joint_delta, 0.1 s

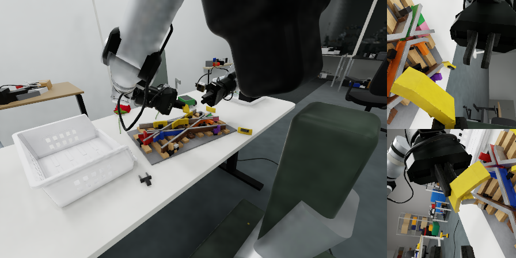R joints -52 -53 94 -68 -16 -61 3, 235 -86 168, 1 99 -15, 31 -15 -94, 19. L joints -49 24 -28 -49 102 88 130, 268 26 161, -42 -82 -39, -41 -21 89, 9. Camera -295 509 447, 62 -62 -48, -70 -71 0

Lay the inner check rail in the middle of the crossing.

R509493494498503509474500 L471502473487460500527491
